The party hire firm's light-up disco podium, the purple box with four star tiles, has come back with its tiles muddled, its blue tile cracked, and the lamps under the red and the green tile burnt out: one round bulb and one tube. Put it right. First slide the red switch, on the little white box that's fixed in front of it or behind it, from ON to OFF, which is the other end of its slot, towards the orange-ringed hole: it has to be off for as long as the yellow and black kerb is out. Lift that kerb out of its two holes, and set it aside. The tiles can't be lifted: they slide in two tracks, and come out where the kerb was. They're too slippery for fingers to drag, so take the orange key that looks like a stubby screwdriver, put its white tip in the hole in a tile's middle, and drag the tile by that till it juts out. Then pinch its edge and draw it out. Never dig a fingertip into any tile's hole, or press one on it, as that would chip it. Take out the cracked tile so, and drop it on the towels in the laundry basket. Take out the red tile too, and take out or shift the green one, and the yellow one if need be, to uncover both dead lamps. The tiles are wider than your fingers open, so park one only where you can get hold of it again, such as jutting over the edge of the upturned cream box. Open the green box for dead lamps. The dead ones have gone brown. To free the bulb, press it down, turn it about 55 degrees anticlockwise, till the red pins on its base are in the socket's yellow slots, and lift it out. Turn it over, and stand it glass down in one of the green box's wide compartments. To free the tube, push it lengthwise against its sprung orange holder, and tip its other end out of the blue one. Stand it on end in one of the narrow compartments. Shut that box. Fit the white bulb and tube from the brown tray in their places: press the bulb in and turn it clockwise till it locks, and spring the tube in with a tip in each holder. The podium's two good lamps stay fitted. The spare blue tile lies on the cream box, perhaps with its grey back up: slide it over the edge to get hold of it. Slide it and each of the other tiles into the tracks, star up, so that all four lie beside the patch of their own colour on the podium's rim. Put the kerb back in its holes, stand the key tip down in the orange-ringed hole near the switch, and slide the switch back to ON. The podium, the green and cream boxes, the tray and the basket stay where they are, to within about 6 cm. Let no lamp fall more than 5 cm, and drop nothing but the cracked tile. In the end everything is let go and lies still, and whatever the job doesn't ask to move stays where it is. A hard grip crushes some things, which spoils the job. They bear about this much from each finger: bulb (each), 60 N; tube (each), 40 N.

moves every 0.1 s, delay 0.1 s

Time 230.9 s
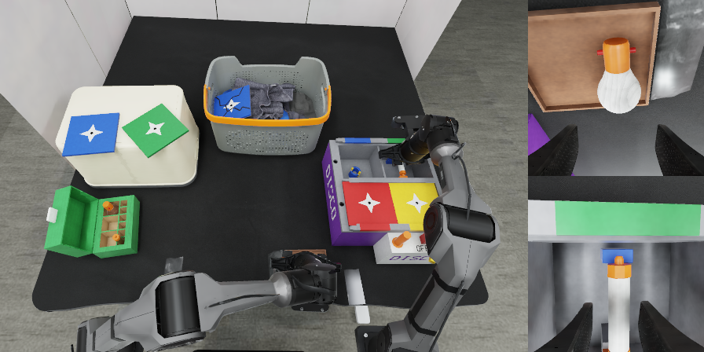C560 R602689375509597523600491499031 L525699305498592539400494507054

R503505503503501501500 L499522498499499503500
R503503502 L499519501
R503502501 L500517502
R502502501 L500516503
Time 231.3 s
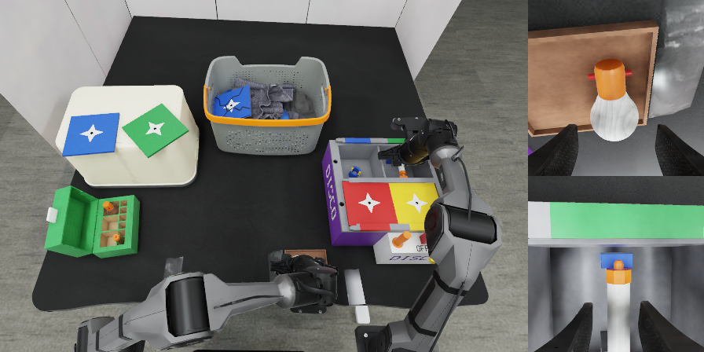C560 R602690376509596525600491498031 L524704304494592538401490507054

R502502501 L500516503
R502502501 L499514502
R501503500 L497515503
R500503499 L497516504
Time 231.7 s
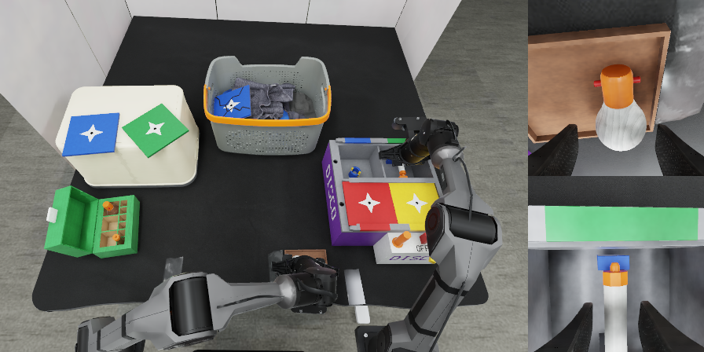C560 R602690376508596526600492498031 L525706305495592539401491508054

R500502499 L497516504
L497514502
L497511501
R500500500500500500493 L498510500
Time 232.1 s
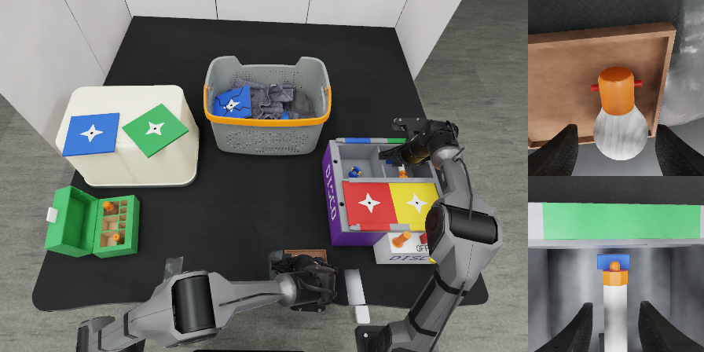C560 R602691376508596526600492498031 L525708306495592539401491508054

R500500500500500500493 L498509500
R500500500500500500486 L498509500
R500500500500500500486 L498509500
R500500500500500500488 L497507500
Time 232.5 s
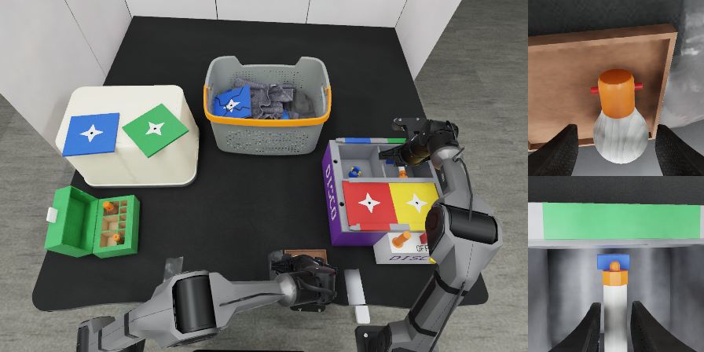C560 R602691376508596526600492498018 L525709306495592539401491508054

R500500500500500500491 L498505500
R500500500500500499491 L499502500
R500500500500500500495
R500500500500500500495
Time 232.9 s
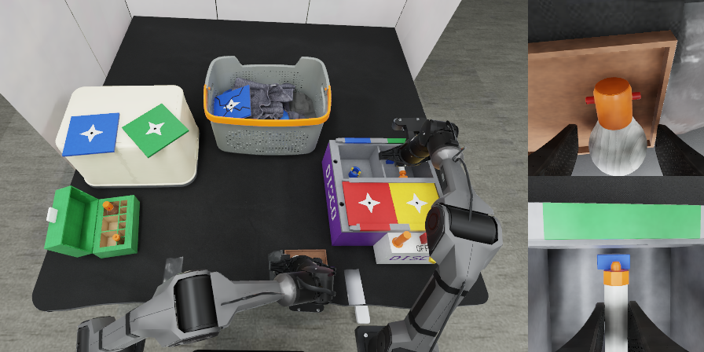C560 R602691376508596526600492498014 L524711306494592538401491507054

R499500500500500500495
hold
L500500500500500501493
L500500500500500500493
L500500500500500500486
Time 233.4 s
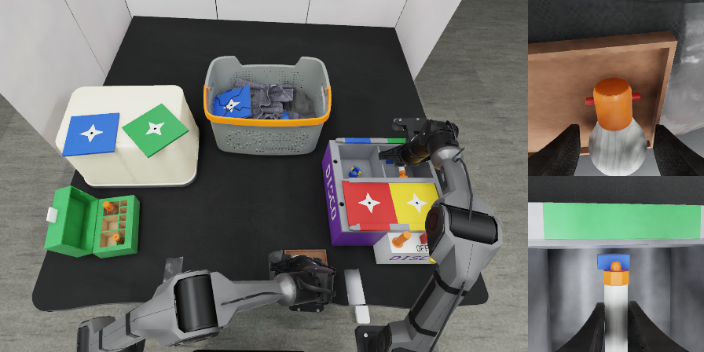C560 R602691376508596526600492498015 L524711306494592538401491507050

L500499500500500500486
L500499500500500500486
L500499500500500500486
L500499500500500500493
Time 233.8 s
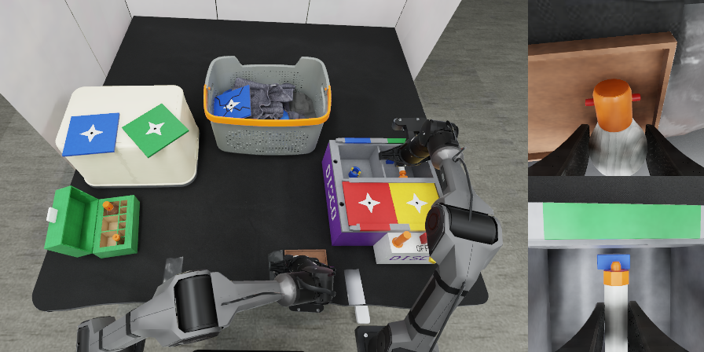C560 R602691376508596526600492498015 L524711306494592538401491507038

L500499500500500500493
L500499500500500500493
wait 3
R500501500503500500490 L500496500
R500501500506499500490 L500492500
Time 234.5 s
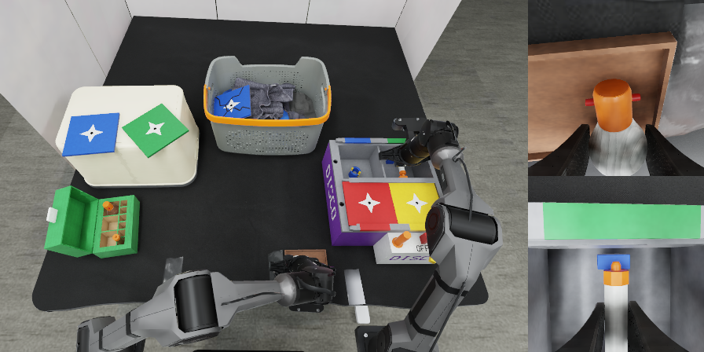C560 R602691376508596527600492498014 L524711306494592538401491507037

R500501499509499500490 L500485500
R499501499510499501490 L500479500
R499501499509500501490 L501480499
R500501499508500501490 L501484499
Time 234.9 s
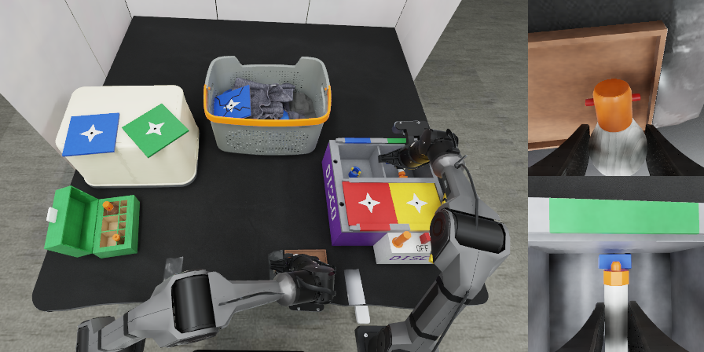C560 R602691376509593536600492498014 L524708306494592539401490507037

R500499499505500500490 L501490498
L501494498
L502495498
L502496498
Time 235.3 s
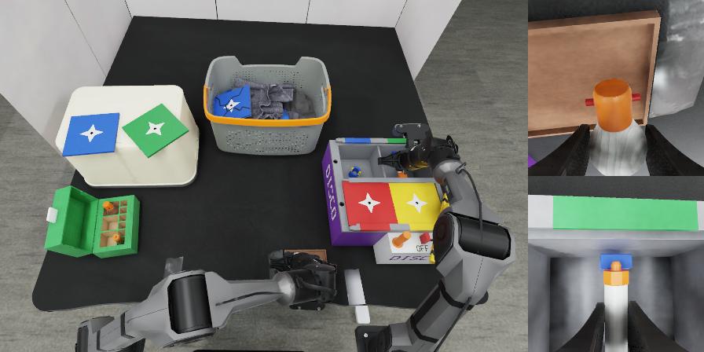C560 R602691376509591541600492498014 L524705306494592539401490507037

L502496498
L501497498
L501498499
hold
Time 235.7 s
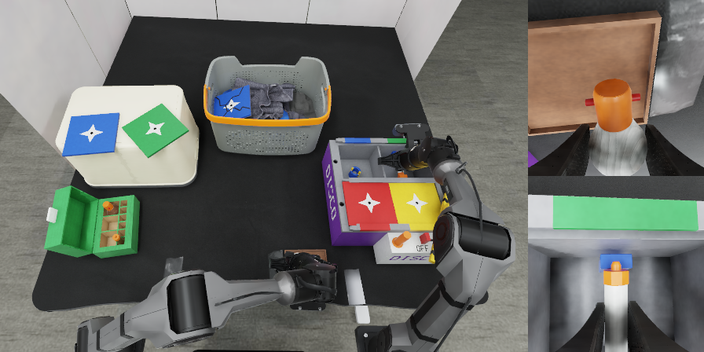C560 R602691376509591542600492498014 L524705306494592538401491507037

hold
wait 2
R501500495
R501500492
R502500492
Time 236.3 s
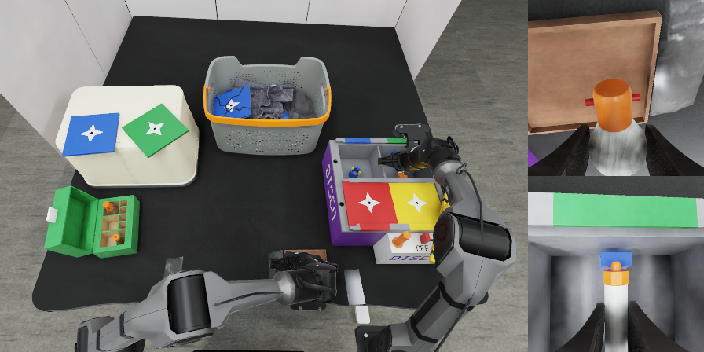C560 R602691375509591541600492497014 L524704306494592538401491507037

R502499492501500501490
R502500495
R502500497
R501501497
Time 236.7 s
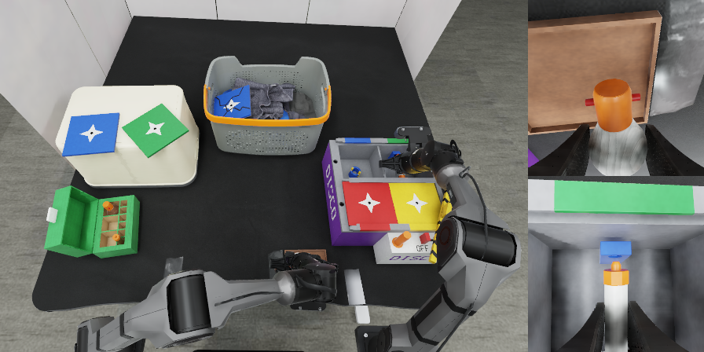C560 R602691374508590543600493497014 L524704306494592538401491507037

R501501498
R501502498496500499490
R500503498493500499490
R500504499490500499490
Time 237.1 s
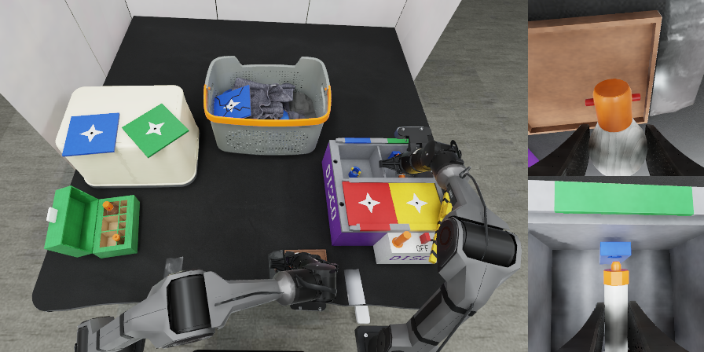C560 R602691374508590543600493497014 L524704306494592538401491507037

R499506499486500499490
R499506499485500499490
R500506498484500498490
R500505497487500498490
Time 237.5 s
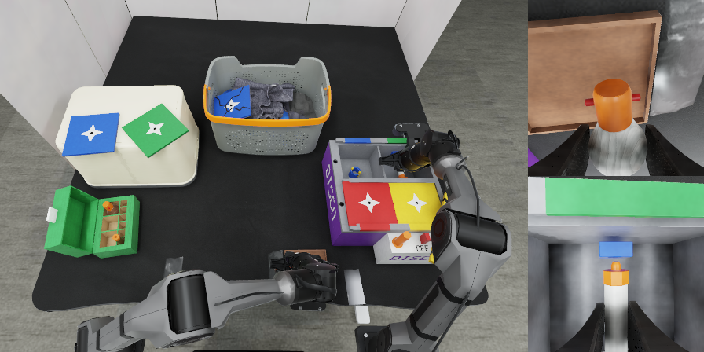C560 R602692374507595531600493498014 L524704306494592538401491507037

R500504497490500499490
R500503497494500499490
R500502498496500499490
R499501498497500499490
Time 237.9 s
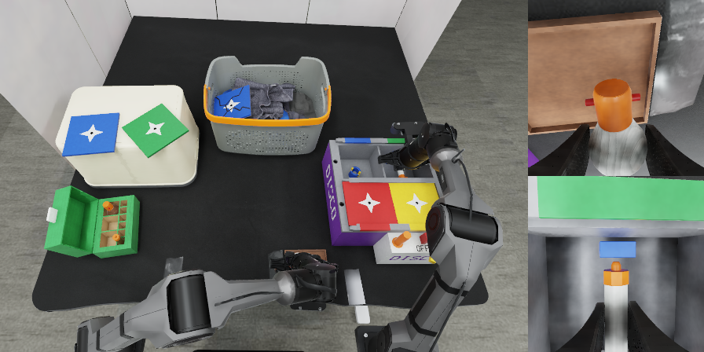C560 R602693374507597523600493499014 L524704306494592538401491507037

R500501498
R500501499
R500501501
R500500505
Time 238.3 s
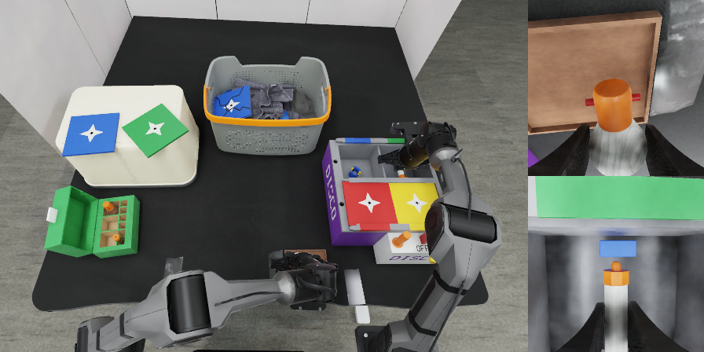C560 R602693373508597521600492499014 L524704306494592538401491507037

R500500508
R500500507
R500500505
R500500504
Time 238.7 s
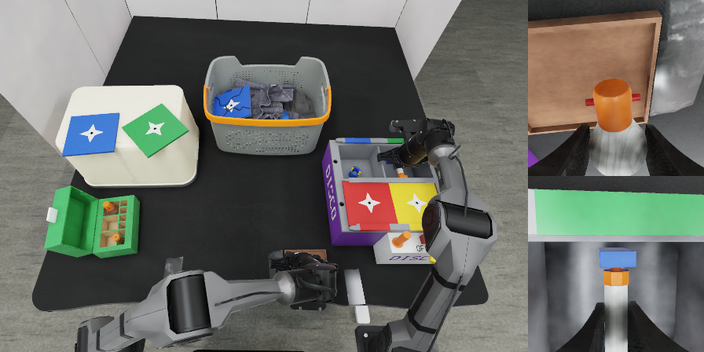C560 R602693375508598520600492499014 L524704306494592538401491507037

R500500503
R500500503
R501500504
R501500503
R501500503
R500500503
hold
R500500501501500500518
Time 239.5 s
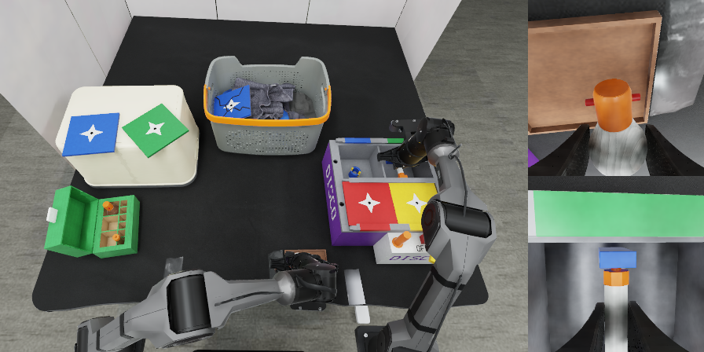C560 R602693375508598519600492499014 L524704306494592538401491507037

R500500501501500500518
R500500501500500500513
hold
hold
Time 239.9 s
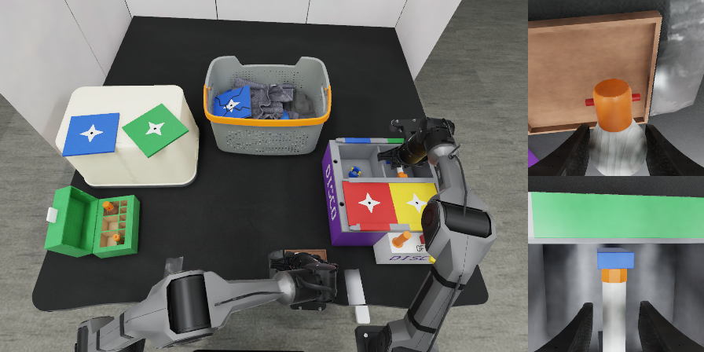C560 R602693375509598520600491499031 L524704306494592538401491507037

R499502500
R499502500
R499502500
hold
R499497499
